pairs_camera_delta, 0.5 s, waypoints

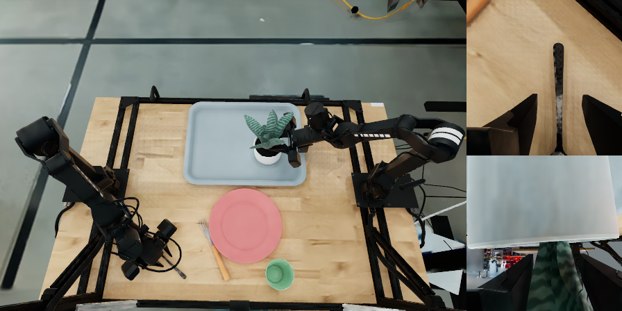R 134 -40 915, -87 21 44, 1 91 -42, 34. L -214 325 819, 51 69 51, -63 71 -32, 33. Camera 925, 0 -40 -91

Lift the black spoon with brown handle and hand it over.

R: position x=-1 y=+0 z=-1 rotation rx=-0.3 ry=+0.0 rz=-0.3 grip=+45 | L: position x=-2 y=+4 z=+9 rotation rx=-0.1 ry=+0.2 rz=+0.5 grip=-1
